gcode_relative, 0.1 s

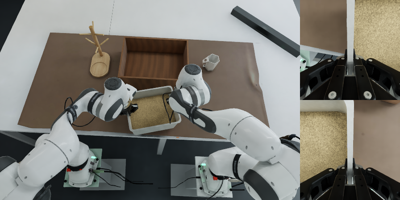R 293 -136 135, -5 10 -99, 26 -96 -11, 9. L 227 124 134, 1 -8 -100, 26 -96 8, 9. Camera -163 -15 1139, 43 2 -90, 6 -100 1

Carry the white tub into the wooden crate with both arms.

T1 G91 G1 X1.8 Y-0.7 Z11.5 A0.1 B-0.3 C-0.1 S0.0
T2 G91 G1 X1.0 Y0.5 Z11.7 A-0.2 B-0.2 C0.0 S0.0
